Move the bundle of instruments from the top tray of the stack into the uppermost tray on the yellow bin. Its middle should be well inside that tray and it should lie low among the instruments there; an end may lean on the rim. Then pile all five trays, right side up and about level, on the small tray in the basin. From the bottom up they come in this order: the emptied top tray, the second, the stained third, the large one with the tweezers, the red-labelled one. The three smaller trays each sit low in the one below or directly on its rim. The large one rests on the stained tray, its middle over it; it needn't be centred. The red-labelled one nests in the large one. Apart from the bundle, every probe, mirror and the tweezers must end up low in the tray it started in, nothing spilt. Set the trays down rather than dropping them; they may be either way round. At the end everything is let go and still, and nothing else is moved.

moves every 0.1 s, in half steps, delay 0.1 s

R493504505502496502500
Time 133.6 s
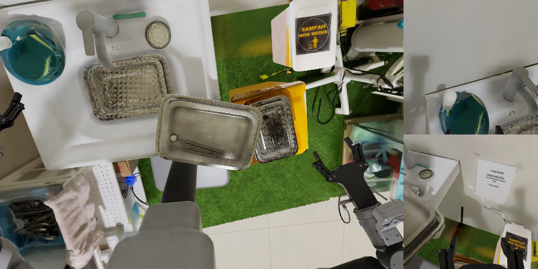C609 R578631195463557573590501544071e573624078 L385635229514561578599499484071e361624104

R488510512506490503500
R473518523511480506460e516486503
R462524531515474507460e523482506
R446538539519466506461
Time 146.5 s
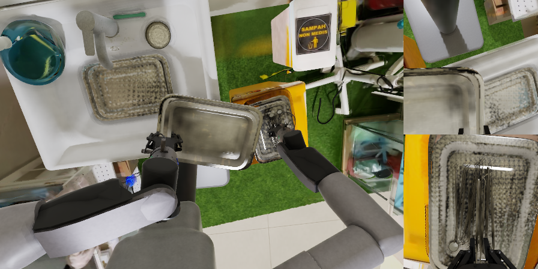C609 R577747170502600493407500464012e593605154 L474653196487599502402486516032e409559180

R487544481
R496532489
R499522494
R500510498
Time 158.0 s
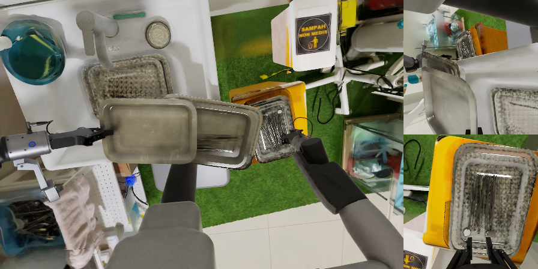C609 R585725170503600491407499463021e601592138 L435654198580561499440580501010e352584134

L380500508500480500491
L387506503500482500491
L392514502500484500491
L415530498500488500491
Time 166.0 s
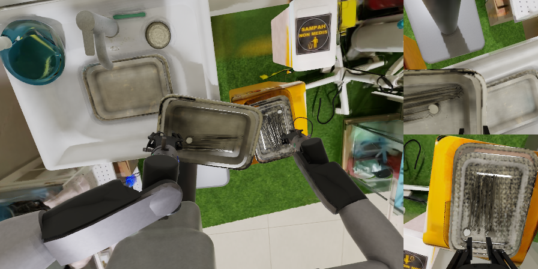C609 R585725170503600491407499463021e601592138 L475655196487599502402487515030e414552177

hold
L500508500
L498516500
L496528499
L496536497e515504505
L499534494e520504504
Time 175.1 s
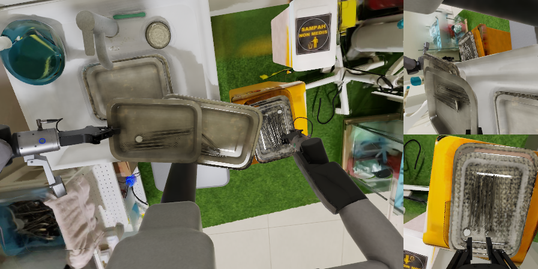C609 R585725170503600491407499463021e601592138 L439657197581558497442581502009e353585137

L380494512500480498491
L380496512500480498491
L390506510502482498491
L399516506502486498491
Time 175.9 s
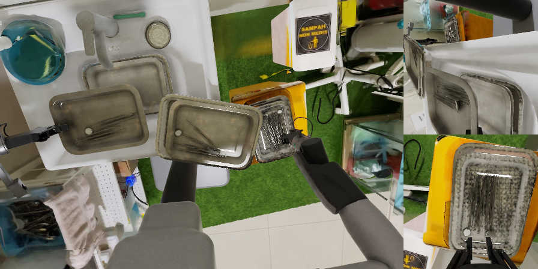C609 R585725170503600491407499463021e601592138 L401667199578561512439579492009e350587125

L527560527499502508491
L529560542499502506491
L527560550
L525558551500502502491
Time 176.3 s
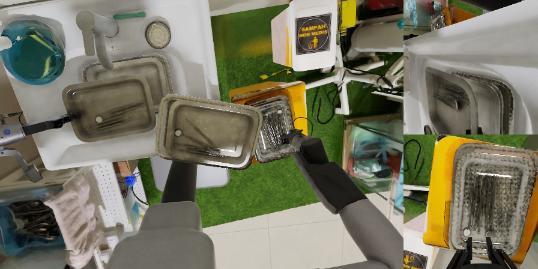C609 R585725170503600491407499463021e601592138 L404680205574566511434575492009e353590135

L526550548
L527544542502500500491
L521530530
L517518519
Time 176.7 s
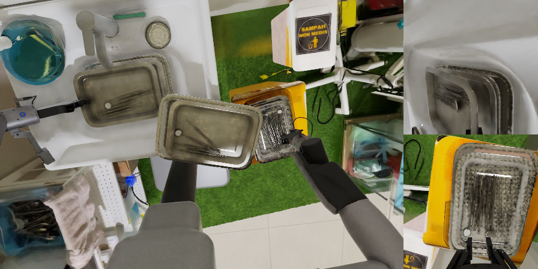C609 R585725170503600491407499463021e601592138 L408690213573568510433574493009e358595147

L512504514
L508496510
L505492507
L507492507
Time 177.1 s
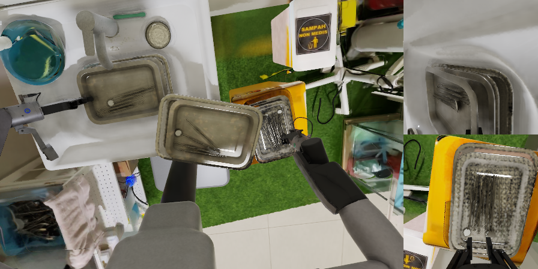C609 R585725170503600491407499463021e601592138 L409693214573568510433573493009e359596149

L507492507
L505492507
L505492507
L505492507
L505492507
L505492507
L505494505
L504496503
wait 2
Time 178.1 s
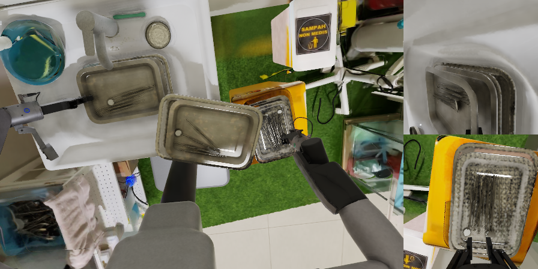C609 R585725170503600491407499463021e601592138 L410692215573567511433574493009e359596149

L506508503
L507516503
L511522504498500502491
L512526502
L510522502
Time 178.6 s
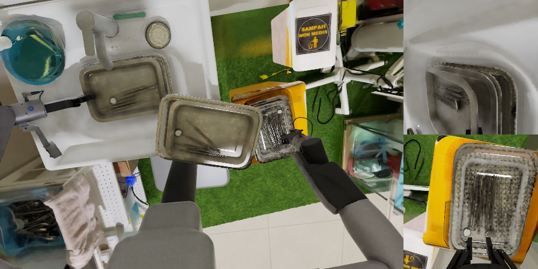C609 R585725170503600491407499463021e601592138 L411694216573567511433574493009e360597151

L506516499
L502508500
L500504498
L500502500500500502514
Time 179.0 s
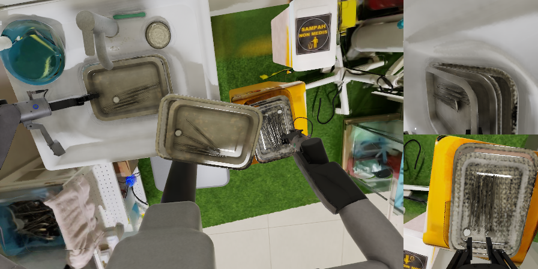C609 R585725170503600491407499463021e601592138 L412697216573568510433574492009e362599152

L500502498500500502510
L500502498500500500508
L498502498
L496504497
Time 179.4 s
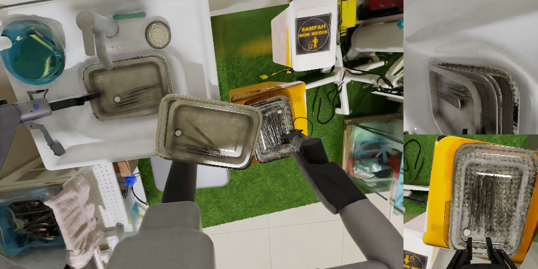C609 R585725170503600491407499463021e601592138 L413697216573568511433573492019e362599152

L496504497
L496504497
L496504497
L496506497
L496506497
L496504497
L498504498
L498504498
L498504498
L498504498
L498504498
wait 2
L498502500499500506500
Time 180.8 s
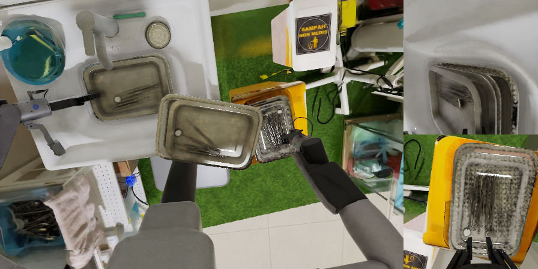C609 R585725170503600491407499463021e601592138 L413697216573568511433573492019e362599152

L496502499498500512500
L498498502496500522500
L496498501496500532500
L498494502498500534500
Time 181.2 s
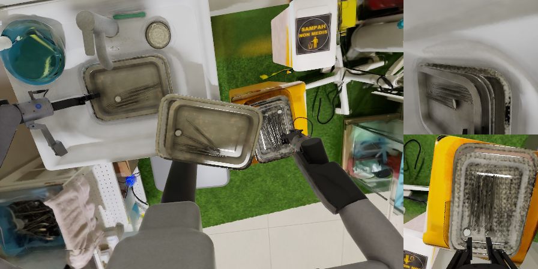C609 R585725170503600491407499463021e601592138 L411699216563577509423563490019e361596152

L498494502497500536500
L498496502495502536500
L500496502495502536500
L504498503496502530500
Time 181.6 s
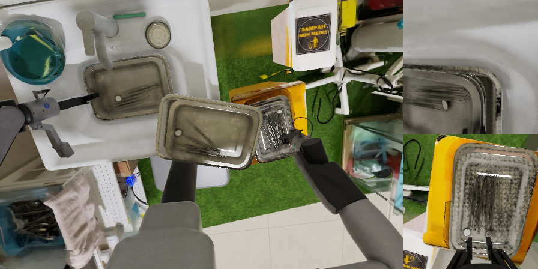C609 R585725170503600491407499463021e601592138 L408700216539592506409540487019e361591153

L506498501497502526500
L504500501498502520500
L500502500499502516500
L494500499498500510500
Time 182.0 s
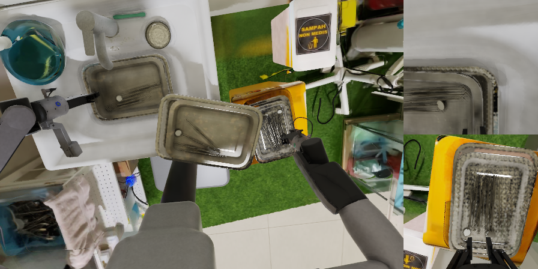C609 R585725170503600491407499463021e601592138 L409700216524597504404524487019e363589157

L492498499499500508500
L490490498
L492484499
L493464497
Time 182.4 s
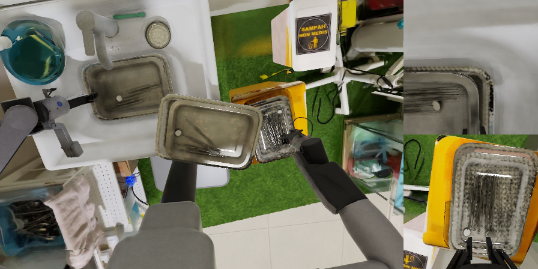C609 R585725170503600491407499463021e601592138 L407699216518598504403518487019e364587157

L495450495500502502500
L525430495500508502508
L550420493500510502508e497476493
L583416489502516502505e507476507
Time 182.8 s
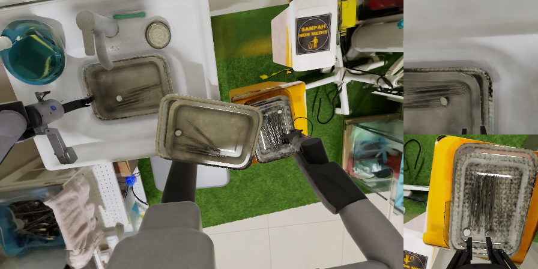C609 R585725170503600491407499463021e601592138 L409688214516599502402516489023e363582156

L604418487502520502500
L613418484501524504500
L610418486501524504500
L610420486501524504500
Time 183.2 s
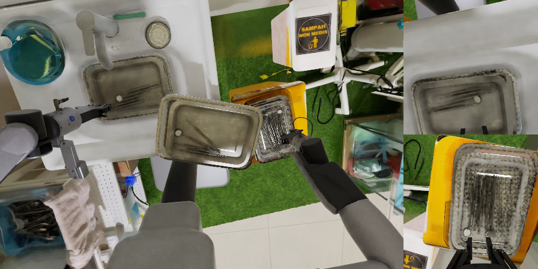C609 R585725170503600491407499463021e601592138 L429672211514599499401514502026e368576160

L608422486503522507500
L610434478502518509500
L609446470504514511500
L607466459503510515500
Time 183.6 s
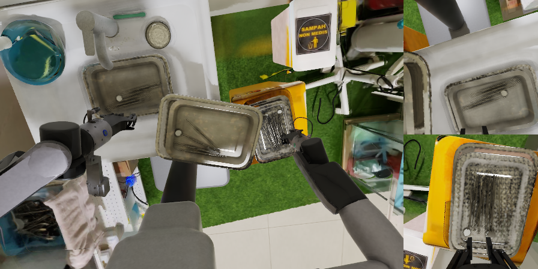C609 R585725170503600491407499463021e601592138 L451658207509600498401509514026e380567169

L605480452503506517500
L594494456503504515500
L584502463504504511500e606456520
L555510480503502507500e582458507
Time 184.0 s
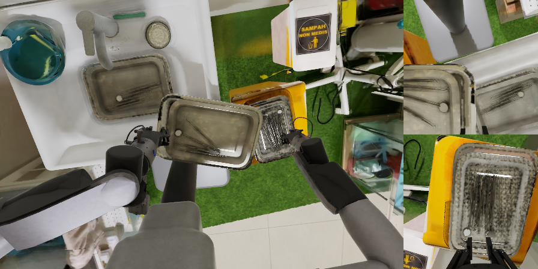C609 R585725170503600491407499463021e601592138 L469655199500600499401500516026e397561177

L527510495503502507500
L508508501
L504502501
hold
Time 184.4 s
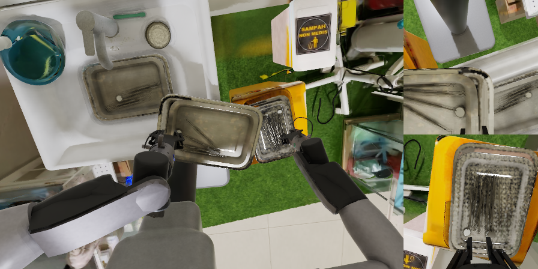C609 R585725170503600491407499463021e601592138 L477657196497600500402497517026e408556178

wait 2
L498508500
L498516498
L496526497
L497532495498500500500e511504504
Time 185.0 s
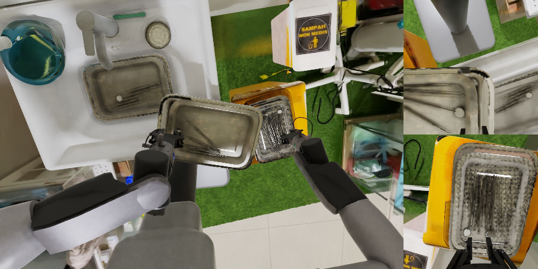C609 R585725170503600491407499463021e601592138 L477659196497600501401497517026e409557178

L497530493e514502503
L496524497
L498518500
L500516500
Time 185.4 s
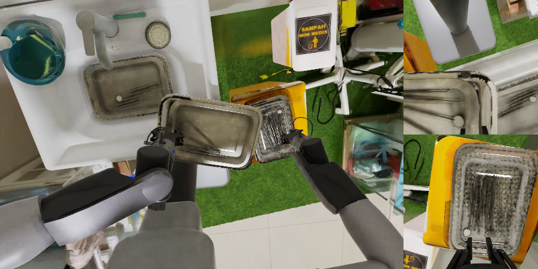C609 R585725170503600491407499463021e601592138 L476664195497600500401497517026e410557179

L500510500
L500504500
L500502500500502500474
L500502500500502500474
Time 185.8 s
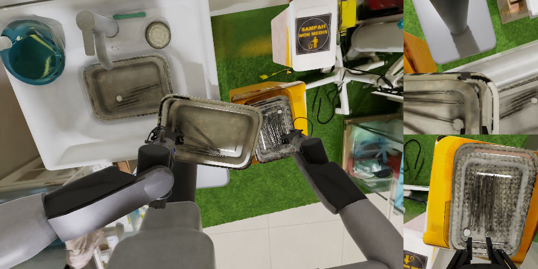C609 R585725170503600491407499463021e601592138 L476665195497600500401497517022e411558180

L500502500500500500483
L500502500500500500483
L500500500498500500483
L498490500499500504490
L498482500500500508490
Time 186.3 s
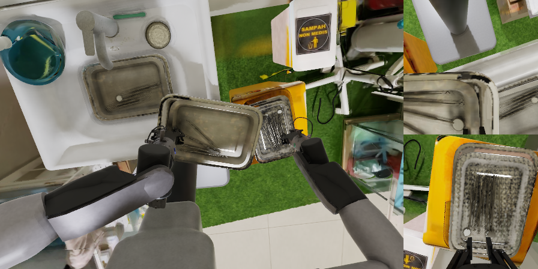C609 R585725170503600491407499463021e601592138 L476665195497600499402497517018e411558180

L500472502504500513490
L502466502504500513490
L499472504502502509490
L495478505503502507490
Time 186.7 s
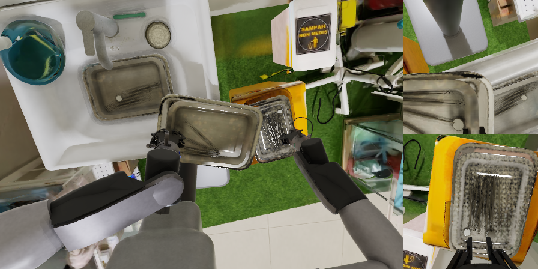C609 R585725170503600491407499463021e601592138 L476660195489599500402489517018e415555179

L479488506e503474486
L468494508e489472484
L453498510
L449498511
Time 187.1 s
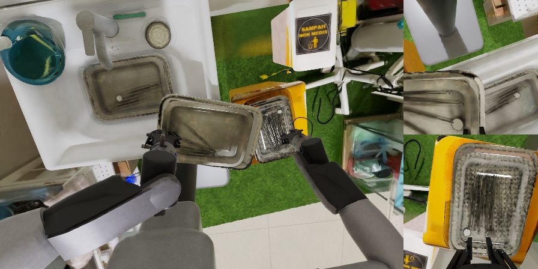C609 R585725170503600491407499463021e601592138 L472658196487599501402487517017e414551177

L451500509
L454500508
L471506505500500498490
L487510502499500496490e491494494
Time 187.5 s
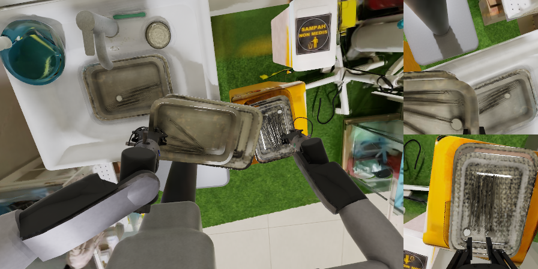C609 R585725170503600491407499463021e601592138 L463658198487599501402487518017e408550175

L496508499e501494496
L496504501
L498502500500500500514
L498502500500500500510
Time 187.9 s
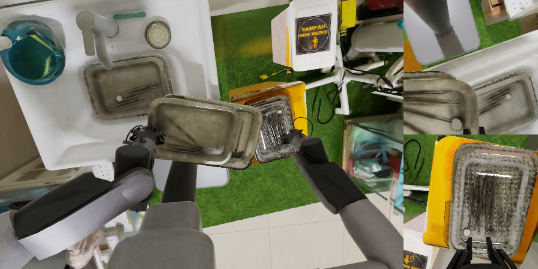C609 R585725170503600491407499463021e601592138 L463659198489599501402489517017e407550174

L496502499500500500509
hold
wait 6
L502500500498500491500
L502500500497500481500
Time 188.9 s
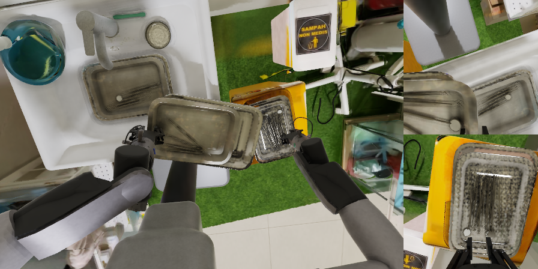C609 R585725170503600491407499463021e601592138 L463660198490599500402490518026e405550174

L502500500494500464500
L502502498491500451500
L500504498488498447500
L501504496486498446500e388580467
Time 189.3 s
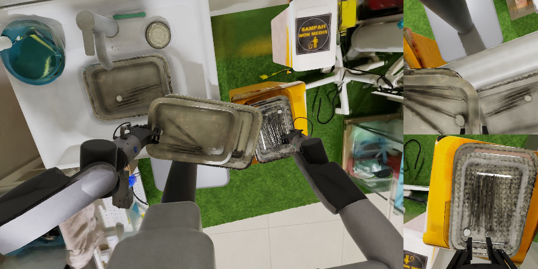C609 R585725170503600491407499463021e601592138 L464660199517598497403518519026e390556171

L505506495488498447500e403588466
L509506498489496449500
L509508496489496451500
L508508500489496451500
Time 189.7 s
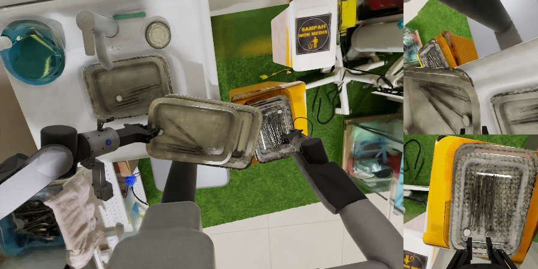C609 R585725170503600491407499463021e601592138 L466660198552585490417553517026e373571164

L504508499489496461500
L502508498491498472500
L502502500497498485500
hold
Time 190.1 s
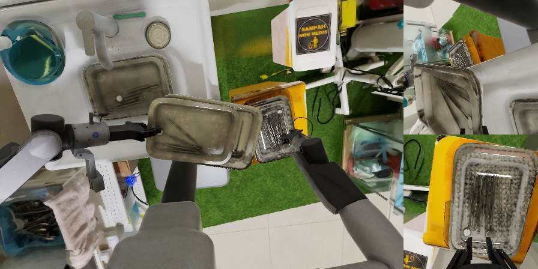C609 R585725170503600491407499463021e601592138 L467662197571569486432573512026e367582160

L500498502500500498473
L502500500500500500473
L500500500500500500484
L500500502500500500491
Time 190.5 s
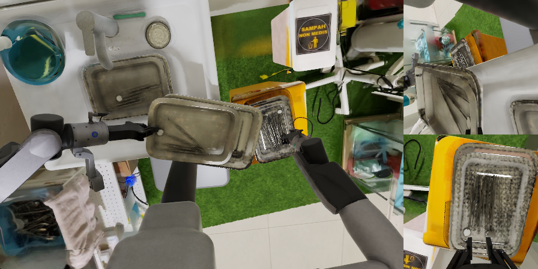C609 R585725170503600491407499463021e601592138 L467662197572568486433574512010e366583160

L500500502500500500491
L500500502500500500491
L500494502499500496491
L500490502499500494491
L493478505498500487491
L489470506497500481491
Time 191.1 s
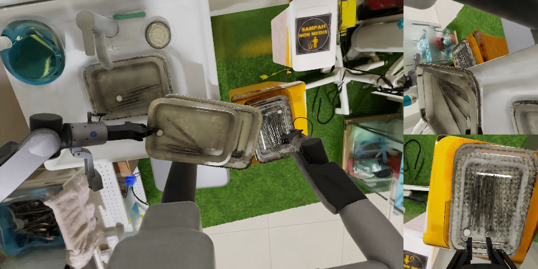C609 R585725170503600491407499463021e601592138 L467661197574566485435575512010e365583159

L486474508499498486491
L489480506500498490491
L497484504
L501492504
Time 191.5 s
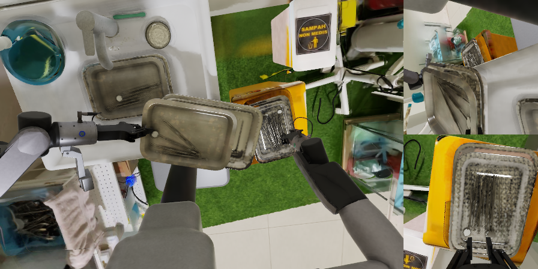C609 R585725170503600491407499463021e601592138 L464657197579559485442581511010e363585156

L502494502
L502494502
L502494502
L504494501
L504494501
L504494503
L504494503
L504494503
L504494503
L504494503
L502496500
hold
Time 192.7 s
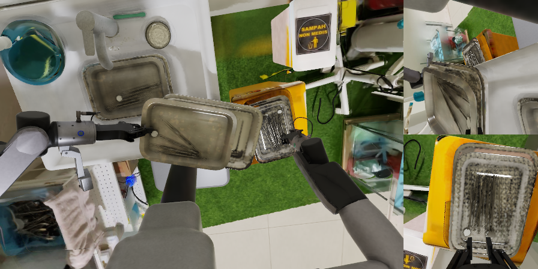C609 R585725170503600491407499463021e601592138 L464657198580559485442581511010e363585156

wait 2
L486498499500498500491
L469498500500494500491
L435500502500488502491
L410500502500486502491
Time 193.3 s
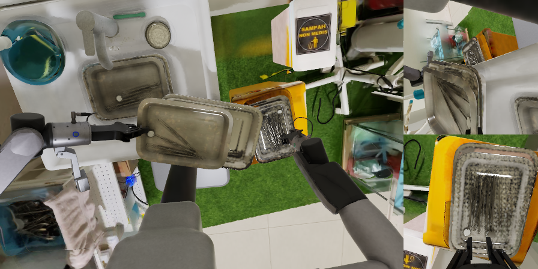C609 R585725170503600491407499463021e601592138 L460656198580559487442581509010e360585152

L389500506500482502491
L381498506500480500491
L373498507500478500491
L373498507500478500491
